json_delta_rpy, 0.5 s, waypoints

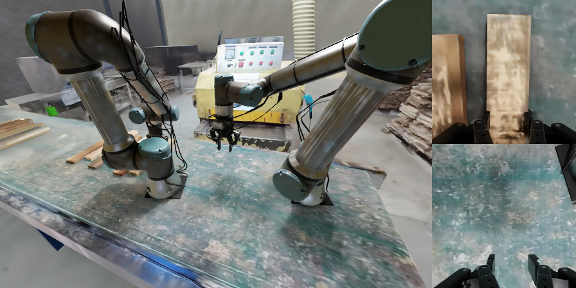R 123 34 135, 0 0 -100, 29 96 0, 49. L 289 436 16, -1 0 -100, -25 -97 0, 49. Camera -564 -2 571, 85 9 -51, 9 -100 -4

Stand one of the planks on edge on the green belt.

{"right": {"grip": 0.57}, "left": {"position": {"x": -1.1, "y": 0.0, "z": 1.3}, "grip": 0.09}}
